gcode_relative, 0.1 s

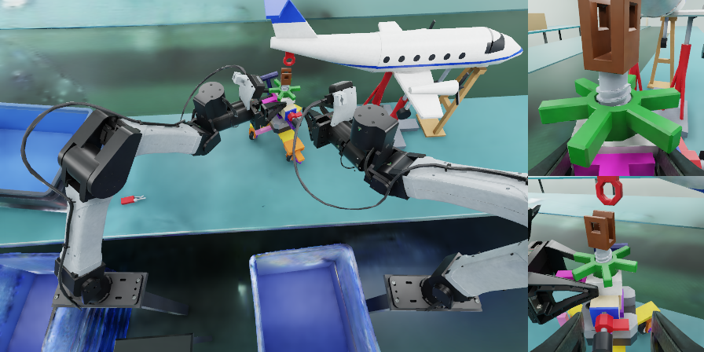R 371 -114 229, 87 47 -18, 47 -88 -5, 43. L 455 -29 179, 44 -90 0, -90 -44 -1, 48. Camera -85 -3 714, 49 1 -87, 1 -100 -1

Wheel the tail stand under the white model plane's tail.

T2 G91 G1 X2.5 Y-1.4 Z0.0 A0.1 B0.0 C0.3 S35.9
